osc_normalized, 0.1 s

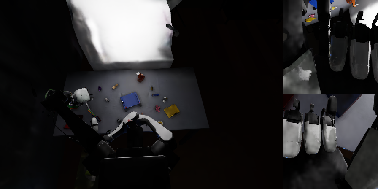R 213 289 131, 96 -28 -4, -9 -44 89, 65, tips 37 119 72, 41 28 80, 24 76 9, 40 74 -4, 55 73 -17. L 364 358 135, -24 -12 -96, 47 -88 -1, 29, tips 32 -97 72, 32 -43 75, 19 -71 12, 33 -72 -1, 47 -71 -13. Camera -169 -33 1194, 48 -3 -88, -4 -100 1

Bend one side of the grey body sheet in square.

[0.015, -0.015, -0.013, 0.000, 0.000, 0.000, -0.30, 0.000, 0.000, 0.000, 0.000, 0.000, 0.000, 0.000, 0.000, 0.000, 0.000, 0.000, 0.000, 0.000, 0.000, 0.000, 0.000, 0.000, 0.000, 0.000, 0.000, 0.000, 0.45, 0.000, 0.000, 0.000, 0.000, 0.000, 0.000, 0.000, 0.000, 0.000, 0.000, 0.000, 0.000, 0.000, 0.000, 0.000]
